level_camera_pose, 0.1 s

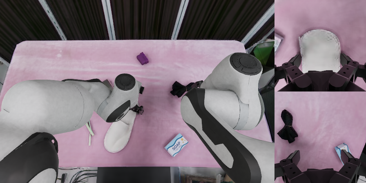R 242 661 206, 0 100 0, 24 0 -97, 85. L -38 852 247, 0 100 0, 92 0 -38, 85. Camera 861, 0 93 38, 100 0 0
R561665301500600500524500403085 L490713312500600500592500462085

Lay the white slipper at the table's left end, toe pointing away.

L491713312500600500592499462084
